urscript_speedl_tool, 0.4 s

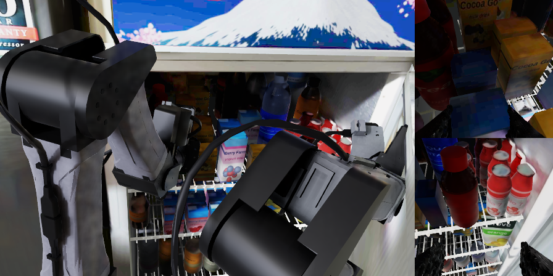R 287 413 547, 1 44 90, 100 1 -1, 60. L -25 455 646, 9 41 91, 99 1 -11, 39. Camera 529, 5 55 83, 100 -8 0

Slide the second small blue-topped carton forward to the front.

speedl(in_tool([0.000, 0.000, 0.000, 0.00, 0.00, 0.00]), a=5) # right
rq_move(93) # right
speedl(in_tool([-0.020, 0.012, -0.033, -0.02, 0.09, -0.02]), a=5) # left
rq_move(167) # left
